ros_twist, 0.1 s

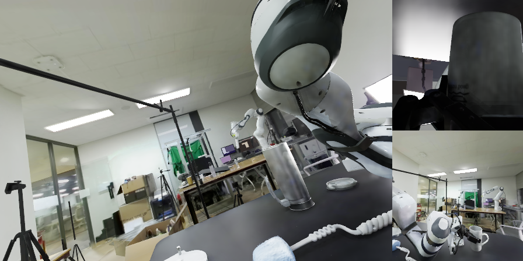R 653 -202 91, 57 -67 -47, 76 65 0, 82. Camera 21 411 263, 98 -3 21, 5 -94 -34

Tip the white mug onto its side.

twist: {linear: {x: 0.001, y: 0.001, z: 0.004}, angular: {x: 0.06, y: 0.02, z: -0.02}}
gripper: {position: 0.042}
